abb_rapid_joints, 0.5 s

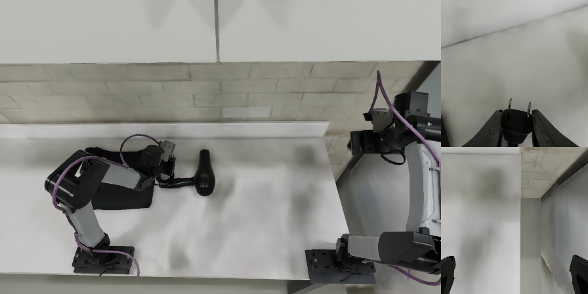R joints -12 74 90 -79 -5 -12, 275 -440 313, 46 0 -89, 2 -100 1, 90. L joints -28 106 38 29 -8 -4, 390 219 49, 75 -25 -62, -33 -94 -3, 22. Camera -173 -25 952, 57 3 -82, 2 -100 -2
T_ROB_R: MoveAbsJ [-11.8,74.0,90.4,-79.0,-5.3,-11.8], vmax, fine, tool0;
T_ROB_R: g_MoveTo 89.6;
T_ROB_L: MoveAbsJ [-27.7,105.9,38.3,29.1,-7.6,-3.9], vmax, fine, tool0;
T_ROB_L: g_MoveTo 21.8;

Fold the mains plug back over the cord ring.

T_ROB_L: MoveAbsJ [-28.5,111.6,29.6,57.4,-9.5,-2.2], vmax, fine, tool0;
T_ROB_L: g_MoveTo 0.0;
